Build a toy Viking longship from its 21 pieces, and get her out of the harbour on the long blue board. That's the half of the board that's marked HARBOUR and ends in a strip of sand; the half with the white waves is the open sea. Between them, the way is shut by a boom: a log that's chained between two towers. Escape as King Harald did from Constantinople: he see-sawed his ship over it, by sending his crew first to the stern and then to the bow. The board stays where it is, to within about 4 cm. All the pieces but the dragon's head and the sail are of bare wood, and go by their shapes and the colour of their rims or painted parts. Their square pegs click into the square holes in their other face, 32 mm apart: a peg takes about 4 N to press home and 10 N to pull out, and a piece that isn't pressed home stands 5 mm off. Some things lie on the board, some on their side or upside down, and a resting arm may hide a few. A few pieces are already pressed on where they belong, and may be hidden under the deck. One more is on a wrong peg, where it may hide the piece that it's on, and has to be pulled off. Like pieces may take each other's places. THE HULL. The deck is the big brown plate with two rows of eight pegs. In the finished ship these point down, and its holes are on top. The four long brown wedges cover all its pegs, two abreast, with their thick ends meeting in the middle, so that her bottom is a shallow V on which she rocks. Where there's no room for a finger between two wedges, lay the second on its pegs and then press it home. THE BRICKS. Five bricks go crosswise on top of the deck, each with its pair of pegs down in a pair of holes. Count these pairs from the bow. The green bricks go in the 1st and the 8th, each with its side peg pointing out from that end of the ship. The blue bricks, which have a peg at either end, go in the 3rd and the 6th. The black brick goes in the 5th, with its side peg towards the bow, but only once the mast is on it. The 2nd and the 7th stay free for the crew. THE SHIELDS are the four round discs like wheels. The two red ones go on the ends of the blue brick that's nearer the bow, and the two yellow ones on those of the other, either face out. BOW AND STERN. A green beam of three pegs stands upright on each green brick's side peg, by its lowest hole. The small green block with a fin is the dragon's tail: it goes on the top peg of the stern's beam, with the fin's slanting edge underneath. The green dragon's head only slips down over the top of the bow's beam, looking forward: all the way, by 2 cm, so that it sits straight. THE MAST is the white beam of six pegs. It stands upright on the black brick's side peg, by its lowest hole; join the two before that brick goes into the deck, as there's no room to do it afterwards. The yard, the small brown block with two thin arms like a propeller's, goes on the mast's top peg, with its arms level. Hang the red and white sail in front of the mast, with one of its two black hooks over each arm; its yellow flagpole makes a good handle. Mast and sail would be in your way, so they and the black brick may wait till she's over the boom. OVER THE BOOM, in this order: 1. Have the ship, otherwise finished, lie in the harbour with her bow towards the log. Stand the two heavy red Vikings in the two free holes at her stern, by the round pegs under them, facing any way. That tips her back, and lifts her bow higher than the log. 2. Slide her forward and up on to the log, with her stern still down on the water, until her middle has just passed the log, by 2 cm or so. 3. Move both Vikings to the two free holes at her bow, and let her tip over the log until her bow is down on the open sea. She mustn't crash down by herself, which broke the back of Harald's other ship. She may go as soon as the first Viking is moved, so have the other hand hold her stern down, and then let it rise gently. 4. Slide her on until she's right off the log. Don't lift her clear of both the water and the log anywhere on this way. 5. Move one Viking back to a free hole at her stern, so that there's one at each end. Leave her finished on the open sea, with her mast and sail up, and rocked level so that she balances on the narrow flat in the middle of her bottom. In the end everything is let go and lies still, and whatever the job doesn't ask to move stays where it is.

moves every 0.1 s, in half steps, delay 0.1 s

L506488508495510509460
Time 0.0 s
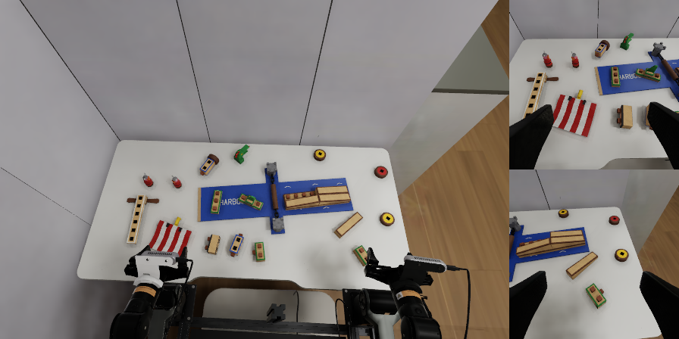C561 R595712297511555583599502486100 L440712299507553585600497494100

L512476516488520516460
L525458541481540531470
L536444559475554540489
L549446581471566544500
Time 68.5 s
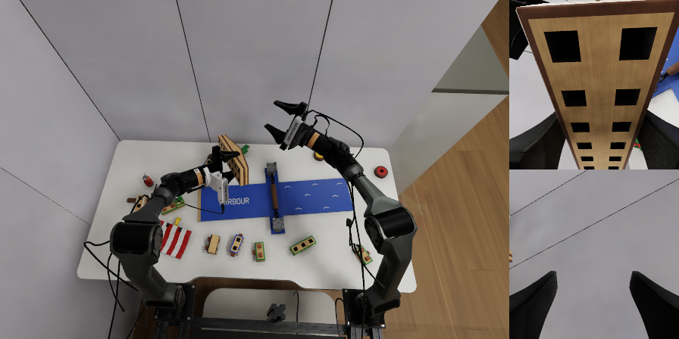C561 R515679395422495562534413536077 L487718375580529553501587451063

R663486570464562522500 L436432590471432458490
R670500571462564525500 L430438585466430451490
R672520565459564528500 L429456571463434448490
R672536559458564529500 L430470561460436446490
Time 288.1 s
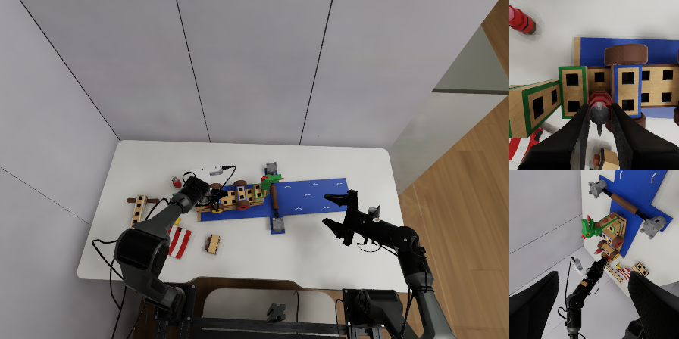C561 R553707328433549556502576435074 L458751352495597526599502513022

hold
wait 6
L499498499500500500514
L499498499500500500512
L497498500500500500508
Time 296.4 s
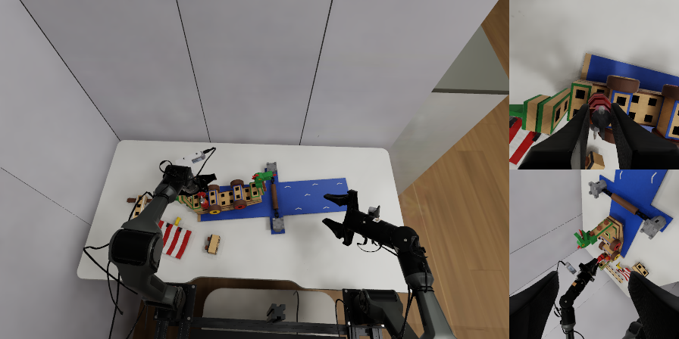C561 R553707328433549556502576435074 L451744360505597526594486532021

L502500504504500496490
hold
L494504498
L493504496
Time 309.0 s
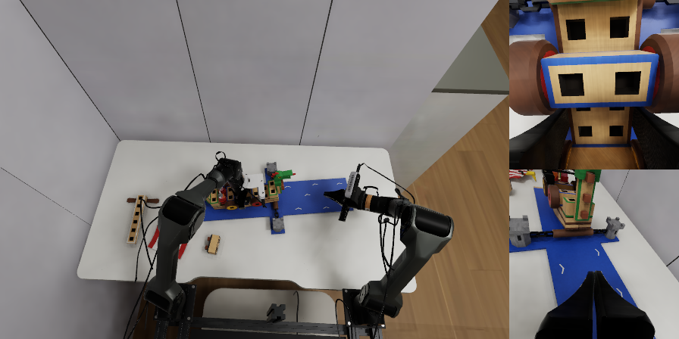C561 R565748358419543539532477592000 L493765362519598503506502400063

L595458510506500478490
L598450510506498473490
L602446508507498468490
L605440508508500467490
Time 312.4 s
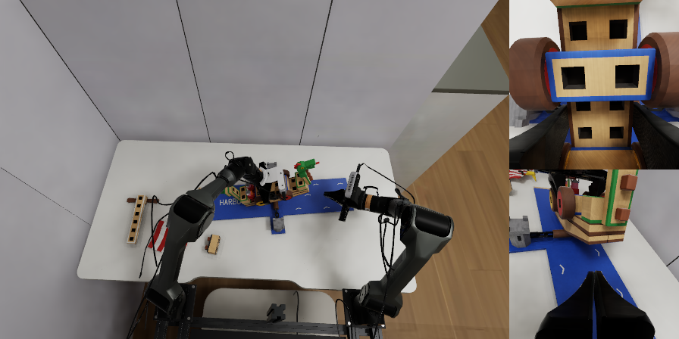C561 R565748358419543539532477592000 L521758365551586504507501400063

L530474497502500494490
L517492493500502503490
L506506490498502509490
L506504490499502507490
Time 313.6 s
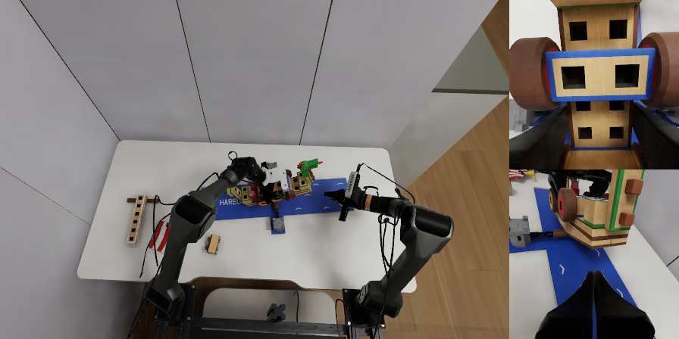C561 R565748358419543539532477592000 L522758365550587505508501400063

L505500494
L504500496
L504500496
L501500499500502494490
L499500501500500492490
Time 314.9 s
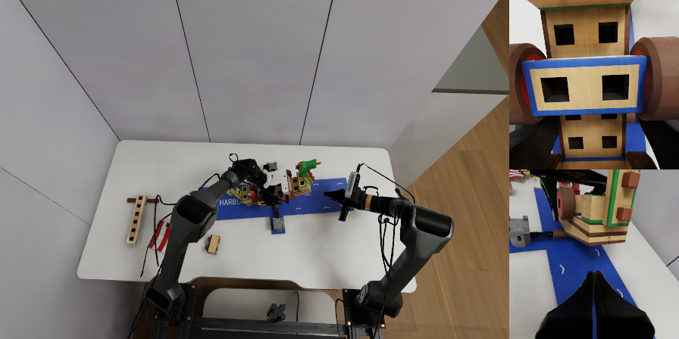C561 R565748358419543539532477592000 L524759363552585502504500400081

R451522531500500503500 L463446505
R426534544 L450422499497476500485
R415538550 L440412492490456502485
R433526542 L440422486483434501492
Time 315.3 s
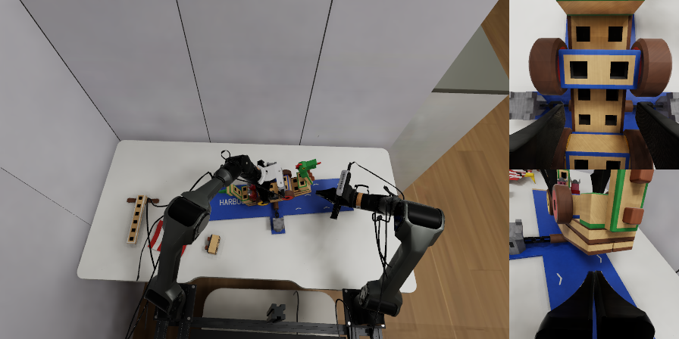C561 R556752362417542537531479593000 L518750364553585506513499401071

R452512533 L443434486480422501500
R477502520 L445450486480414495500
R491500513 L446456489481410494500
R498500509 L446468489482410490500
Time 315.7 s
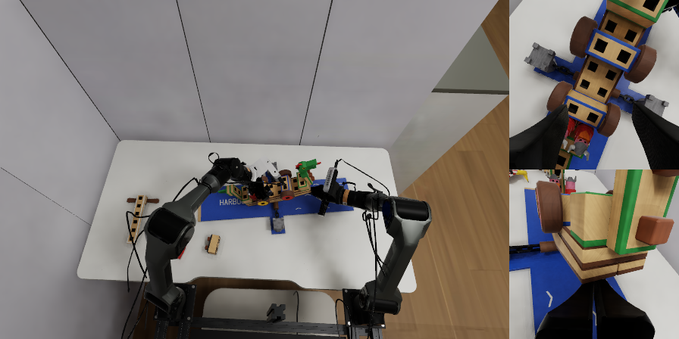C561 R549755366418542538532478592000 L509740360548586517553487416067

R499500507 L450476485482412487500
R499500507 L452490482482412484500
R499500507 L452500482482414481500
R499500504 L455508481483416480500
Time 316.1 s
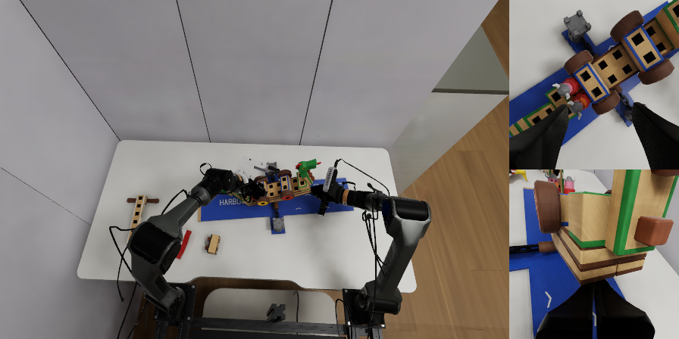C561 R549755366418543539532478592000 L501737356541587529586475455067

L458512481485418478500
L474522493488436481500
L490532505493452483500
L501520511501476490500
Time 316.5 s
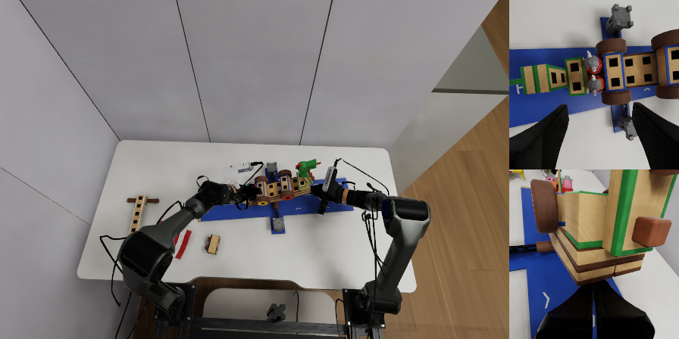C561 R548755367419543539532478592000 L494741353535586537593463499067

L503510508503490497500
L503504505
L503502505
L503502505
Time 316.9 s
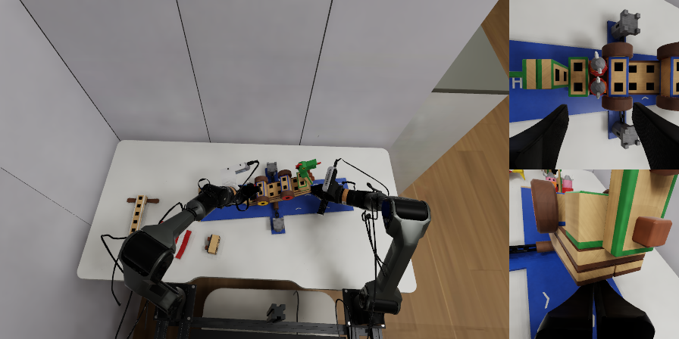C561 R548755367419543539532478592000 L494742354534585539591460507067

L503502505
L503500505
L502498504
L503496503
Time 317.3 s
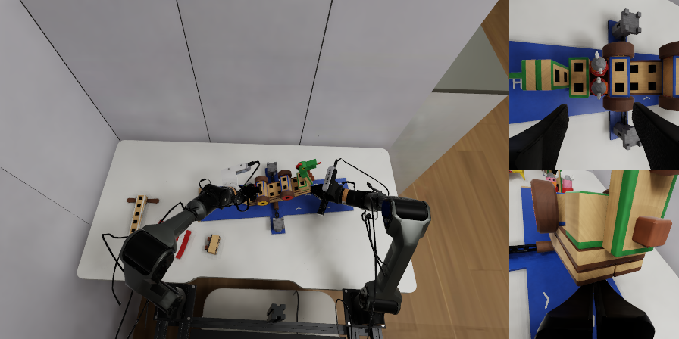C561 R548755367419543539532477592000 L494743354534586539592461506067

L501496501
hold
hold
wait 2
L506512511501502499468
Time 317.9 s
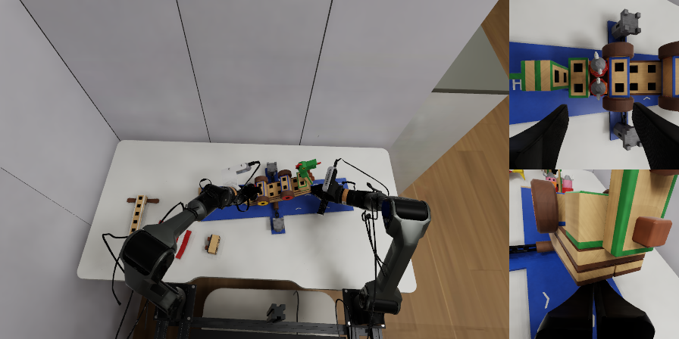C561 R548755367419543539532477592000 L495743354534586539592461506067

L511526521504502498468
L513538525503504500482
L514542526
L514540523
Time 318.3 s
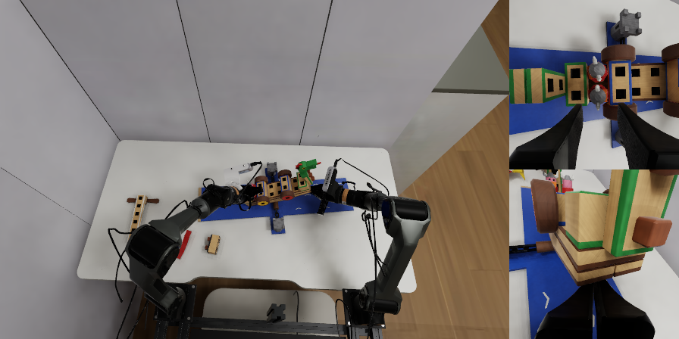C561 R548755367419543539532477592000 L496747357534585540592461504036

L513538522
L508524515
L503510508
L502502504500498497474
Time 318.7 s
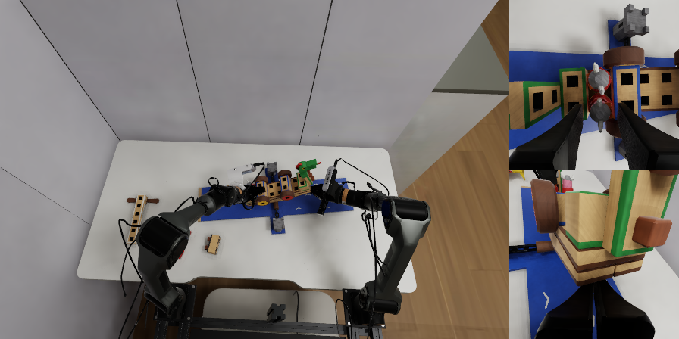C561 R548755367419543539532477592000 L498753359534585540592461503036

L500500503500498497474
L499500501500498497486
L499500501501498499488
L499500501501498499488
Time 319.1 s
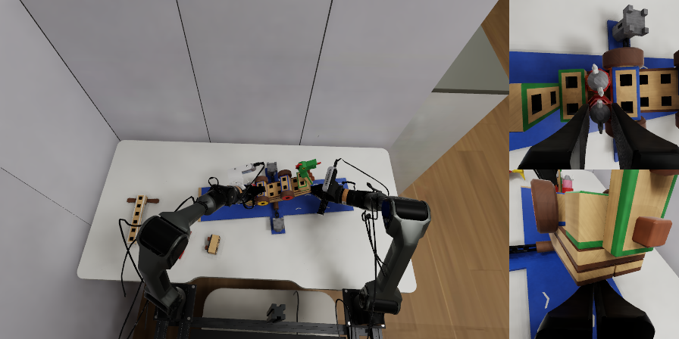C561 R548755367419543539532477592000 L498753360535585540592461503022

L499500501500498500488
L492482500
L483464501
L477448498
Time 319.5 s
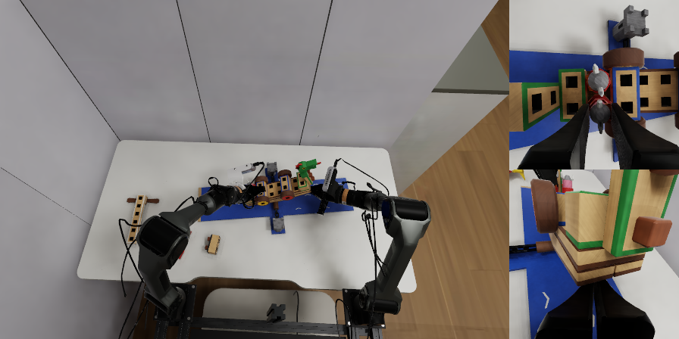C561 R548755367419543539532477592000 L498753359535585540592460504022

L473434497
L480422504503508500490
L489416512506512500490
L538414526516536503490
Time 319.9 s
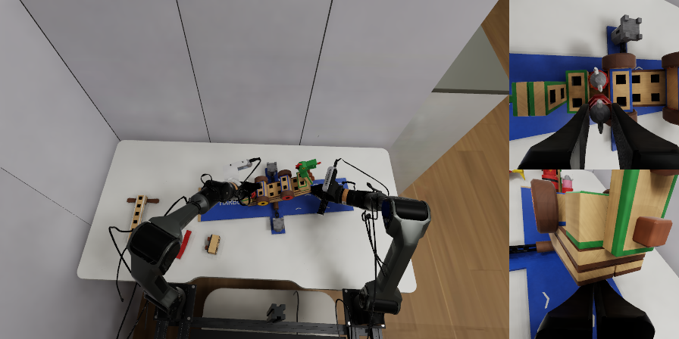C561 R548755367419543539532477592000 L495744359535585539592461503022

L586414539524556503490
L620416540531570504490
L634426531533578505490
L631436515534576504490
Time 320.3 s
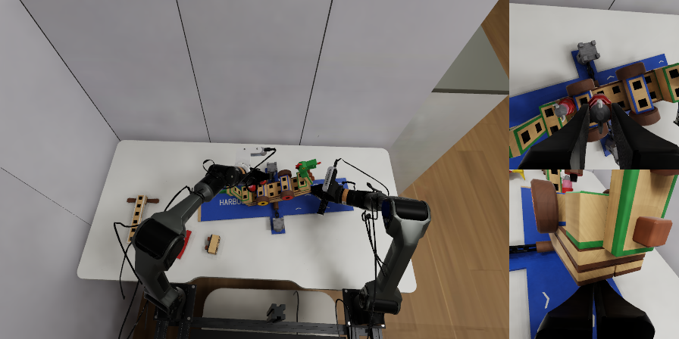C561 R548755367419543539532477592000 L508732367546580539589463471022

L625440507533574502490
L598472499524552500490
L572502494516534501490
L539510492507516501490
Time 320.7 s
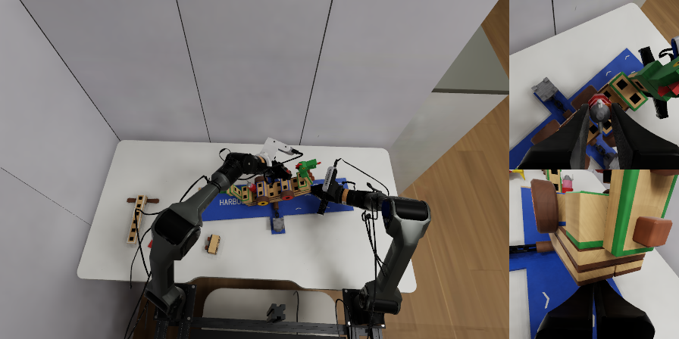C561 R548755367419543539532477592000 L526726370558575532572472436022

L520500496504508498490
L508484500504504496490
L506478502504502496490
L504480501
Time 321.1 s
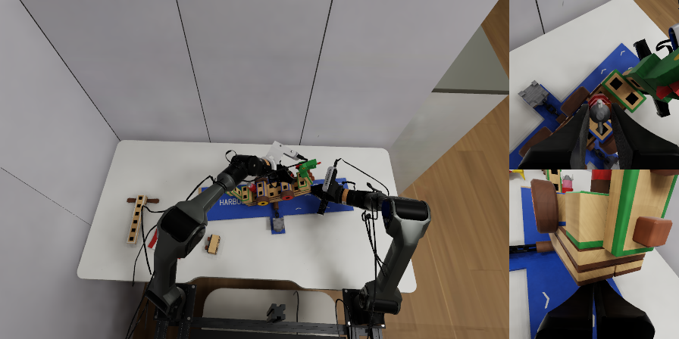C561 R548755367419543539532477592000 L530730369559575530569473433022

L501482501
L501482501
L501484501
L500488500
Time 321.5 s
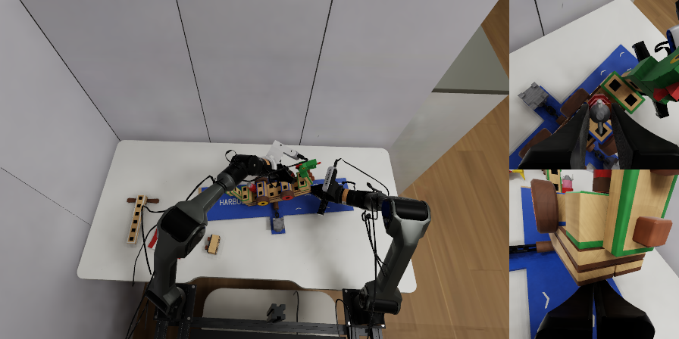C561 R548755367419543539532477592000 L530729369559575530569473432022

L499492499
L499494499
hold
hold
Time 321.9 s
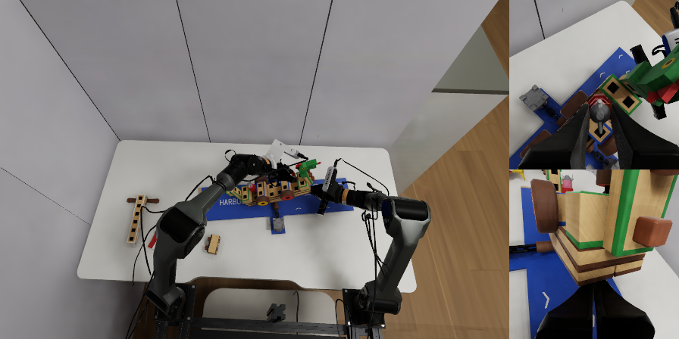C561 R548755367419543539532477592000 L530727369560574531568473432022

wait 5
L500502500
L501502501503498500490
L501504501
L500506503
L500510500
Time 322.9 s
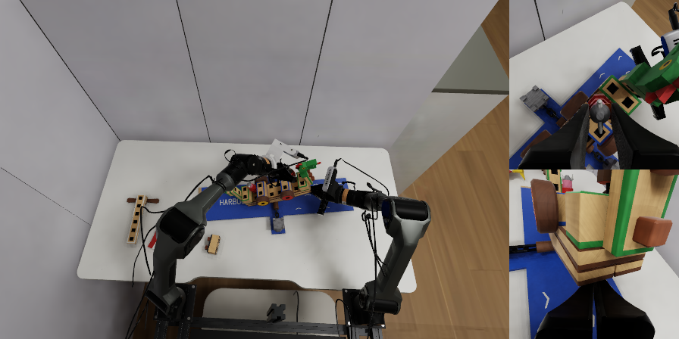C561 R548755367419543539532477592000 L530727369560573531568473432022

L500512497
L501514499
L503516497
L504518498
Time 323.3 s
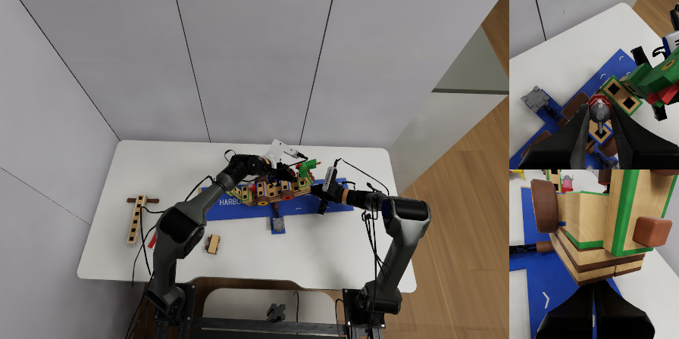C561 R548755367419543539532477592000 L530727370560573532569473432022

L505520497
L508524497
L510528495
L508528497
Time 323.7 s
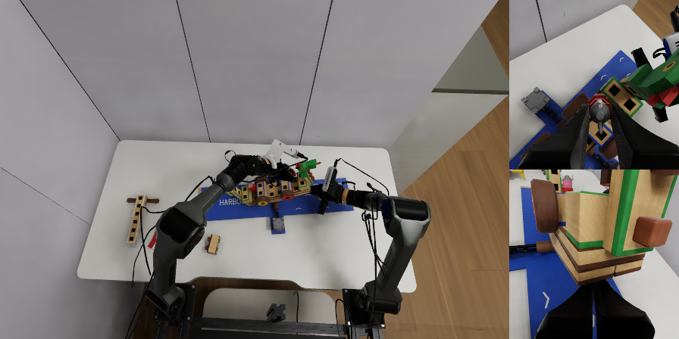C561 R548755367419543539532477592000 L530727370560573533569473432022

L505528497
L504524496
L504522496
L504522496
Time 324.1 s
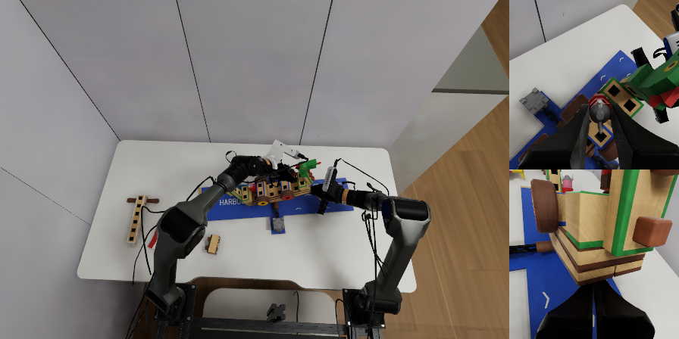C561 R548755367419543539532477592000 L531728370561572533569473432022

L504522496
L503520497
L500512497
L501506499
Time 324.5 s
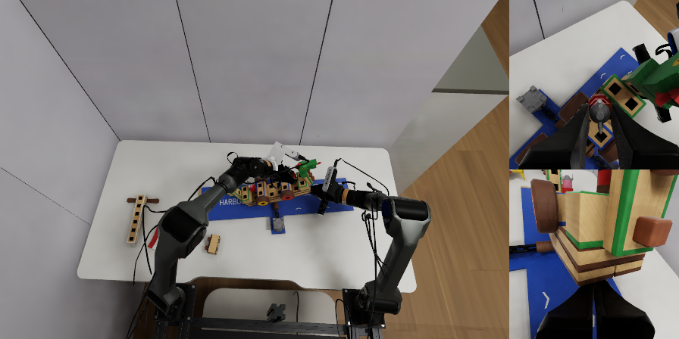C561 R548755367419543539532477592000 L531730369560573532569473432022

L500500500
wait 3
L503504500
L506510500
L507516501
L507520501
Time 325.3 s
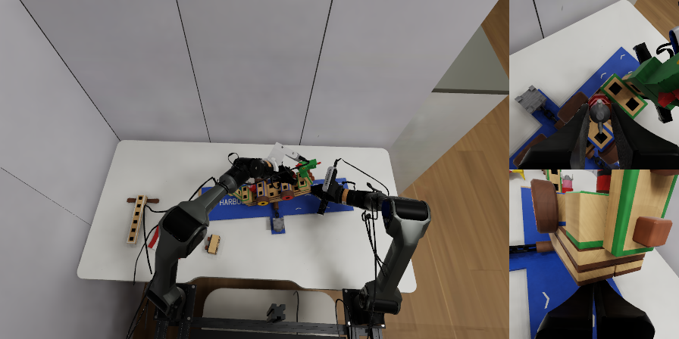C561 R548755367419543539532477592000 L532731369560573532569474432022

L507518501
L506514500
L506510500
L506508500
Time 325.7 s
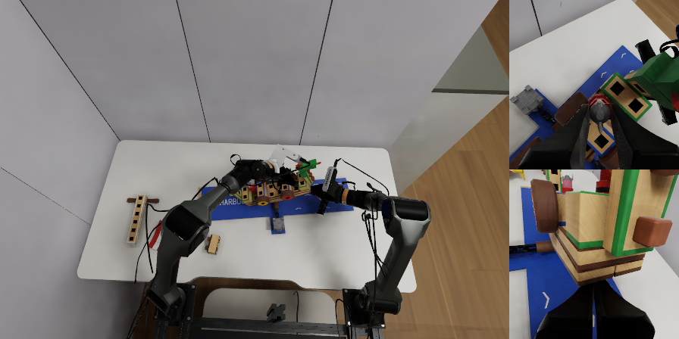C561 R548755367419543539532477592000 L533734369560573532569474432022

L504508501
L503508500
L504512498
L504518498
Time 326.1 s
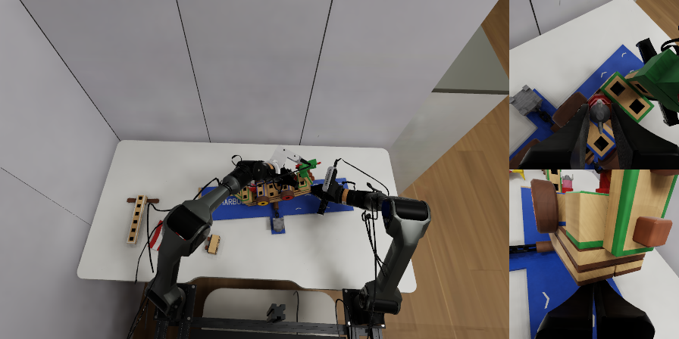C561 R548755367419543539532477592000 L533735369560573532569473432022

L503510500
L501500501
L500496503
L500494503
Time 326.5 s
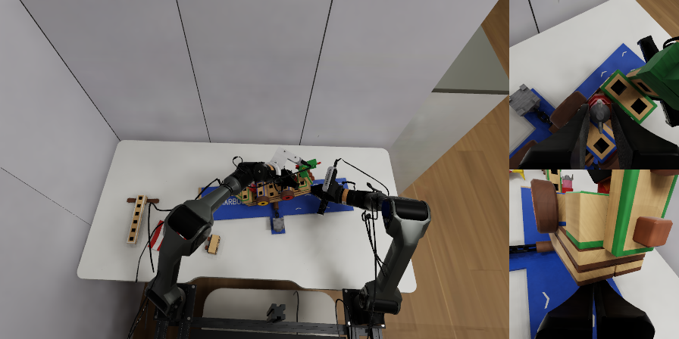C561 R548755367419543539532477592000 L534737369560573532569473432022

L499494501
L499494501
L500496503
L500496503
L499494501
L500496500
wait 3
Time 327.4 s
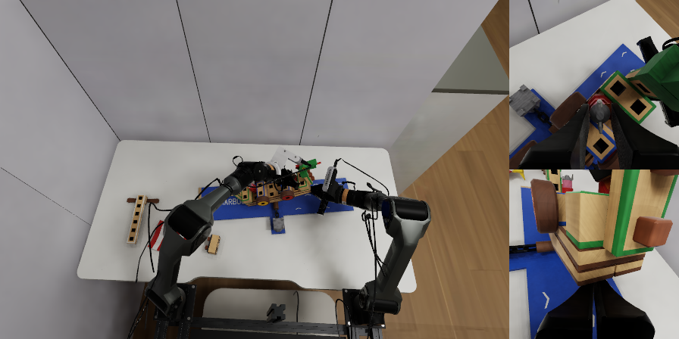C561 R548755367419543539532477592000 L534737369560573532569473432022

hold
L500500500500500500514
L500498500500500500513
L500500500500500500508
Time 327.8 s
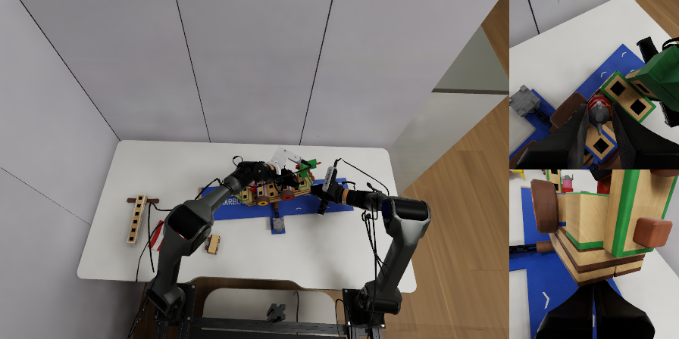C561 R548755367419543539532477592000 L534736370560573532569474432029

L499504499
L497504497
L497504497
L482486490
L465466482
L435468474487484502500
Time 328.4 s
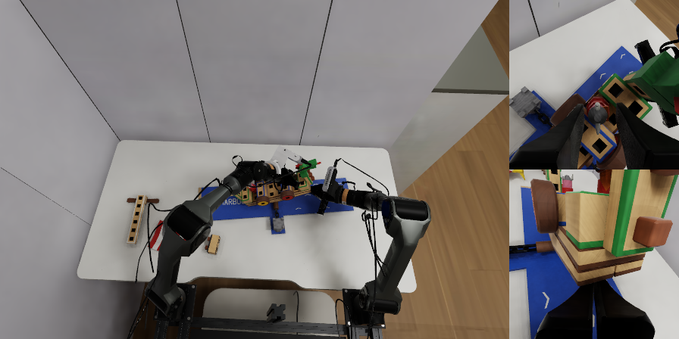C561 R548755367419543539532477592000 L534734369560573533568474432033

L408480474476466503500
L393510479463444502500
L390534482458432502500
L390544485456424501500
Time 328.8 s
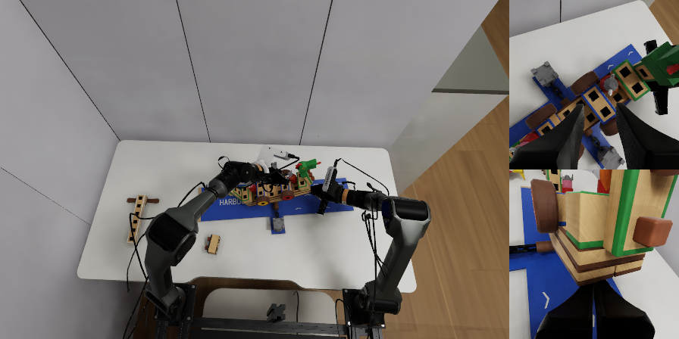C561 R548755367419543539532477592000 L520729365553577535580467451033

L389546484459422501500
L390542482466420499500
L393540482470422497500
L420546493477438498500
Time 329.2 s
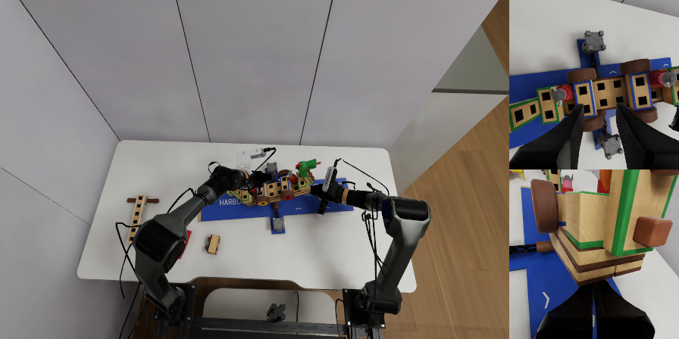C561 R548755367419543539532477592000 L503735363537585538592461498033

L445550505486452498500
L472538507493474499500
L486526504497488500500
L493520502
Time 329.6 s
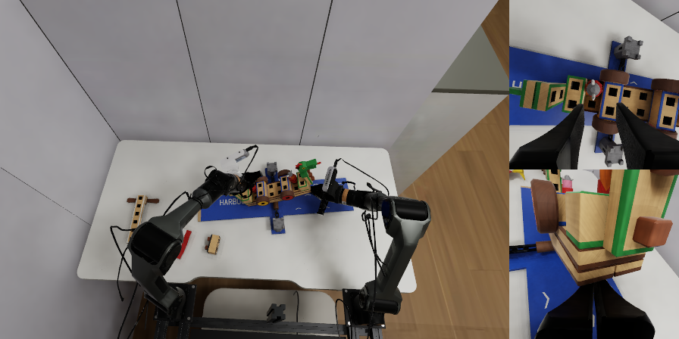C561 R548755367419543539532477592000 L495739363528587540588460524033

L494518500
L494518500
L496518499
L496514499
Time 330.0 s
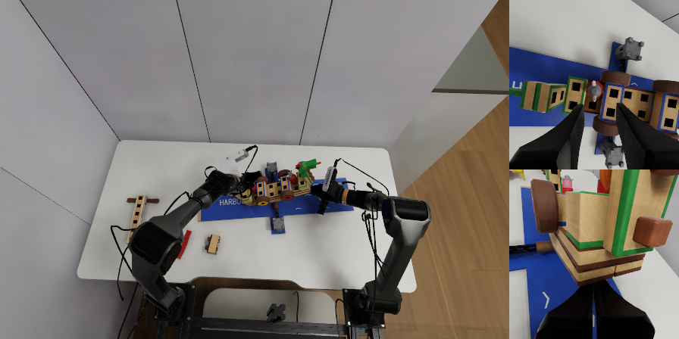C561 R548755367419543539532477592000 L495740363528587540589461525033

L499508499
L499504499
hold
hold
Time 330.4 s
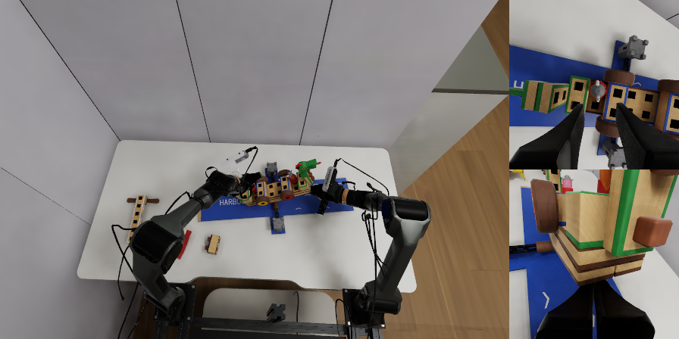C561 R548755367419543539532477592000 L495741363527588539589462525033

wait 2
L506516508
L509532516
L514542520499498499500
L515544522
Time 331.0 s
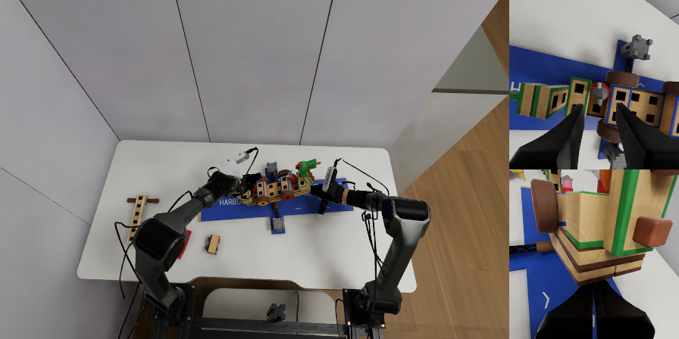C561 R548755367419543539532477592000 L495745364526588539589462525033

L517538523
L517532526
L514514520
L511502512
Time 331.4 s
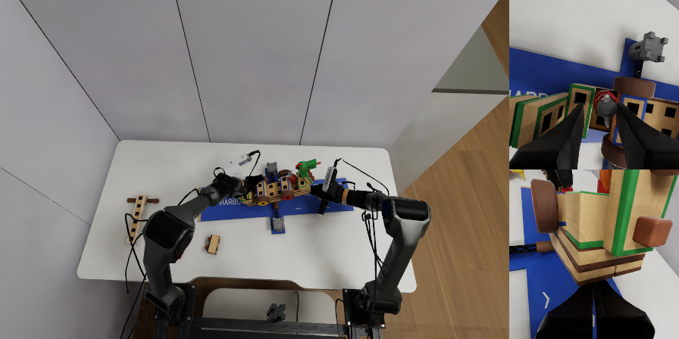C561 R548755367419543539532477592000 L496753366526589538589463526033

L507498507501500499476
L507494507501500499476
L504496504501498499487
L503496503500498497488
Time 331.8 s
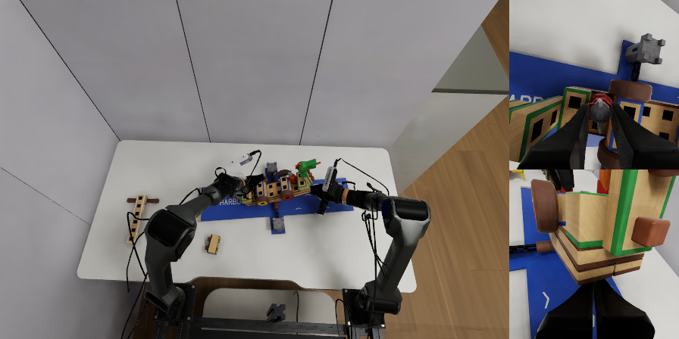C561 R548755367419543539532477592000 L497753367526588539589462525022

L503496503501500499488
L493478502
L485458502
L477442501
L472428502
L490412502504506498490
